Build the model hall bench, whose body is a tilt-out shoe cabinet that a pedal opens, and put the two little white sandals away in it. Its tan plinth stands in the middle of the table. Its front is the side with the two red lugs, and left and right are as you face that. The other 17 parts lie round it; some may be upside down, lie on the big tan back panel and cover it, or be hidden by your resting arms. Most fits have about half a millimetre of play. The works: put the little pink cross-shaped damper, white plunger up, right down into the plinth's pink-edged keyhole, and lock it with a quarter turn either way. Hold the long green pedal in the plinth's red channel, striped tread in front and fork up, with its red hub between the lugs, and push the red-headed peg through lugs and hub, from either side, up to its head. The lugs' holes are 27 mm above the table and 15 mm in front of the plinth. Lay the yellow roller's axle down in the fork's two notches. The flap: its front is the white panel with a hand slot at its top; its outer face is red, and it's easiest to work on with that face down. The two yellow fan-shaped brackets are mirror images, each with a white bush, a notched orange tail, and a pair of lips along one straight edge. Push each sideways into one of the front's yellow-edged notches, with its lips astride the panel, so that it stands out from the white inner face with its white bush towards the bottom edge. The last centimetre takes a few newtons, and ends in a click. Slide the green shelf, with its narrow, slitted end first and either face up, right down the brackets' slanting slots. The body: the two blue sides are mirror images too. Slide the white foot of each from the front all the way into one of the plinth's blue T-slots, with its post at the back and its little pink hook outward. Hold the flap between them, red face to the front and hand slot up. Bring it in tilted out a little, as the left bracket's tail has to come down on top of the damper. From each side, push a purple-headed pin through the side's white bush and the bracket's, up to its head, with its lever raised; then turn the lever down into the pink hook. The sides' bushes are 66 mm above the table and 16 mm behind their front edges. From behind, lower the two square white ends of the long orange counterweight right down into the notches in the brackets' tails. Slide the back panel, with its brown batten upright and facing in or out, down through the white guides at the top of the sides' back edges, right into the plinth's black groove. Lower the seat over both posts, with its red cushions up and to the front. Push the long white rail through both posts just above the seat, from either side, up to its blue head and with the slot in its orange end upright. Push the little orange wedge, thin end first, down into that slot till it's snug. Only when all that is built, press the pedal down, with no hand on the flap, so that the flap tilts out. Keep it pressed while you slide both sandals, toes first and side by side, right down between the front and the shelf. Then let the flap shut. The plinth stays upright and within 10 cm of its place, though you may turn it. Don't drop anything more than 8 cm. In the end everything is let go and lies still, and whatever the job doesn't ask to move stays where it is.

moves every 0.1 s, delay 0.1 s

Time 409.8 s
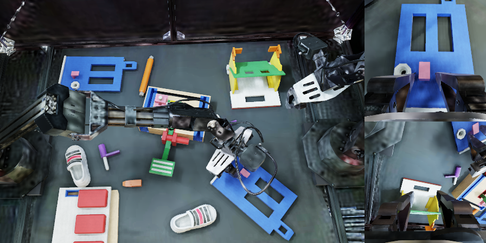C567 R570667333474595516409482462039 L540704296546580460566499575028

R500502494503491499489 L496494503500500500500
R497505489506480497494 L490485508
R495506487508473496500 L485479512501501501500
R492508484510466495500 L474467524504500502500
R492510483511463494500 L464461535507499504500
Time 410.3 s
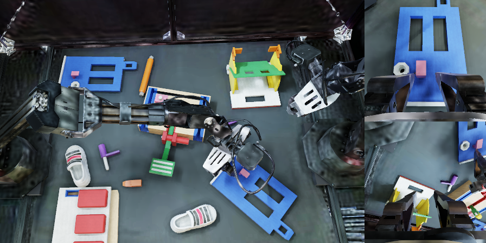C567 R569668329473595516421488439030 L537699296545580461567499574028

R491510482511462493500 L451463546510497507500
R491510483511462493500 L442469551511495510500
R491510483511462493500 L436479555511494513500
R492510483512462494500 L432486556512494515500
R491510482512462494500 L431492556512493516500
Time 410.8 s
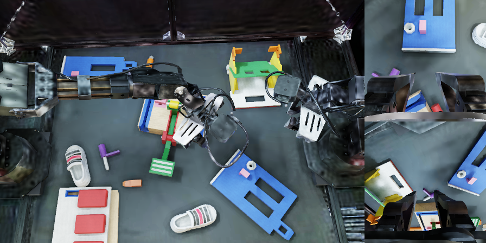C567 R565672322472594517469508405030 L514684315536590475564496577028

R490510482512462494500 L431494555512492516500
R490510483513462493500 L430499554511491516500
R491511483513462493500 L431501553511490516500
R491511482513463493500 L429504554511489518500
R491511482514463493500 L428505554511488519500
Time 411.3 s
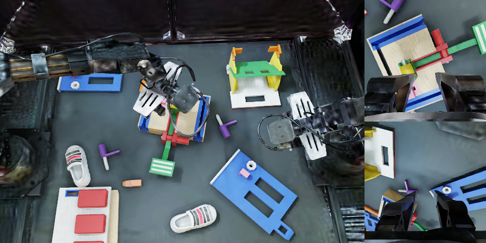C567 R561676314470594518529527408030 L485679337517598494554495584028

R491511482514463493500 L427506555510487519500
R490511482514463493500 L427507554510486520500
R489510481514464493500 L426508554509484521500
R487508480514463494500 L425510553509483523500
R486508480514463494500 L424514552508483525500
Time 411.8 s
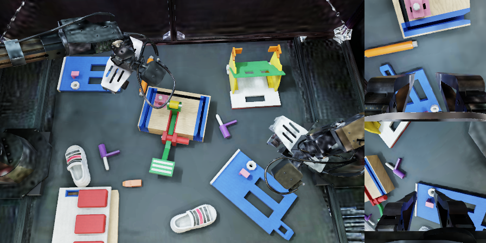C567 R557680306469593521577537448030 L454679359489599510537495593028

R485508480515464494500 L424517550506483527500
R486509480515464494500 L425522549504482528500
R486510480515464493500 L426524549503482529500
R486510480516465493500 L432529541501485529500
R485511481516465493500 L438532535499487530500
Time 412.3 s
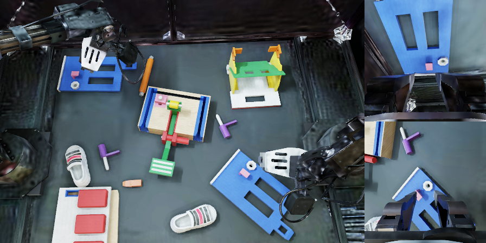C567 R552685299467591525594534502030 L426683378456589511515495599028

R485513482516465492500 L456529522498492524500
R485515483517465492500 L470524513497495518500
R485515487516468492500 L485513506498498510500
R486516489516470492500 L493506504500499506500
R490512493511479494500 L495504503500500504500
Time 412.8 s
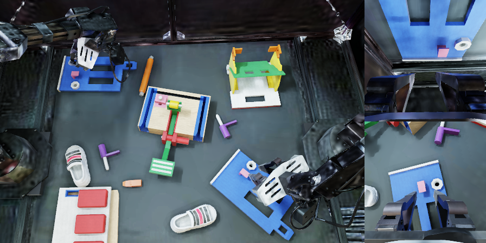C567 R546692293464589530581513557030 L409692386432574503504500600028

R493508495508486496500 L495504502500500504500
R496504499504494498500 L496504502499500503500
R499501502 L496505501499500503500
L496505501499500503500
L496505501499500503500
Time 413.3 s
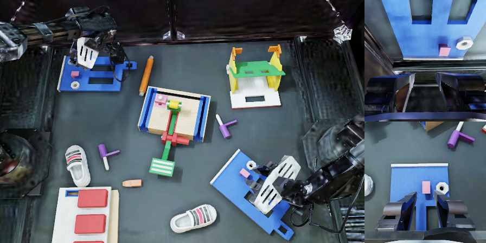C567 R544697291464587533568501573030 L409692386432573504504499600028

L496505501499500503500
L496505501499500503500
R501499502 L496505501499500503500
R501499502 L497505501499499503500
L496505501499500503500
L496505501499499503500
L496506501499500503500
L495505501499499503500
L496505501499500503500
L496505501499500503500
L495505501499499503500
L496505501499500503500
L495505501499500503500
L496505501499500503500
L496505501499500503500
L496505500499499503500
L495505501499499503500
L496505501499500503500
L496505501499500503500
L495505500498500504500
L495505501499500503500
L496505501499500503500
L496505501499500503500
R498504502 L495505501499499503500
R497508504 L495505500498500504500
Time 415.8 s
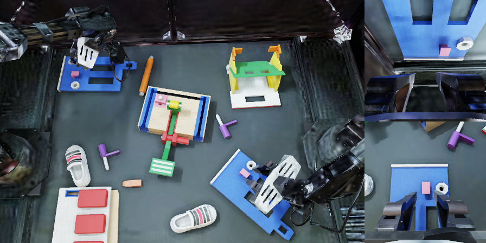C567 R544696292463587532568501574030 L409692386432573504504499600028

R495514507 L496505501499500503500
R494517507 L496505501499500503500
R495516507500501500500 L496505501499500503500
R497512504 L496505501499500503500
R498511504 L496505501499500503500
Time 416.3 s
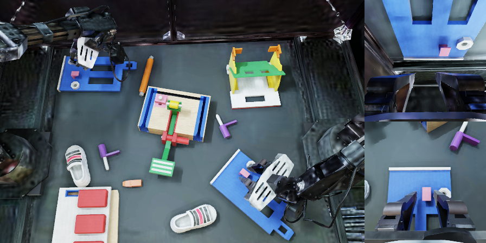C567 R541701294462587532567502574030 L409692386432573504504499600028

R498510503 L496505501499500503500
R498510504 L495505501499500503500
R498510504 L495505501499500503500
R499509503 L496505501499500503500
R500508502 L496505501499500503500
